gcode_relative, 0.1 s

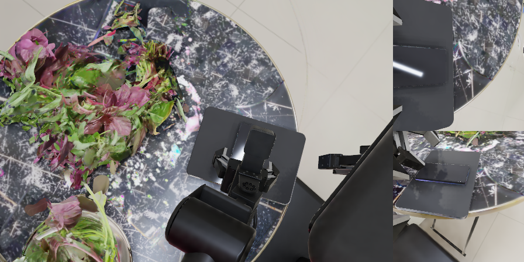R 75 -174 113, 53 36 -77, -63 -44 -64, 46. L 212 -76 64, 25 -52 -82, -91 -42 -1, 93. Camera 200 96 898, 16 -17 -97, -73 -68 0

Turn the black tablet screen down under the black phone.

T1 G91 G1 X-0.1 Y-2.0 Z2.0 A0.0 B0.0 C0.0 S45.8
T2 G91 G1 X-3.7 Y6.7 Z7.9 A0.0 B0.0 C0.0 S92.8
